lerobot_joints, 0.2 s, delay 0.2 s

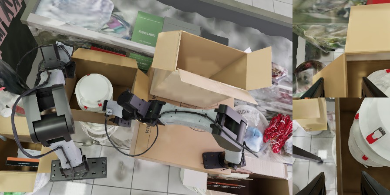R joints 64 123 82 -12 -9 -14, 207 181 22, 12 60 -79, 99 -16 2, 41. L joints 13 108 59 -6 11 21, 439 378 18, 59 -7 -81, -18 -98 -5, 42. Camera -5 206 892, 31 -19 -93, -6 -98 18
{"right_j1.pos": 64.4, "right_j2.pos": 123.4, "right_j3.pos": 81.8, "right_j4.pos": -11.6, "right_j5.pos": -9.1, "right_j6.pos": -13.9, "right_grip.pos": 42, "left_j1.pos": 13.0, "left_j2.pos": 108.2, "left_j3.pos": 58.7, "left_j4.pos": -5.9, "left_j5.pos": 11.5, "left_j6.pos": 20.9, "left_grip.pos": 42}

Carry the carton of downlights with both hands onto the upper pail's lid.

{"right_j1.pos": 64.2, "right_j2.pos": 124.8, "right_j3.pos": 81.6, "right_j4.pos": -10.3, "right_j5.pos": -10.6, "right_j6.pos": -13.6, "right_grip.pos": 45, "left_j1.pos": 14.3, "left_j2.pos": 109.2, "left_j3.pos": 58.5, "left_j4.pos": -6.8, "left_j5.pos": 14.9, "left_j6.pos": 21.9, "left_grip.pos": 45}
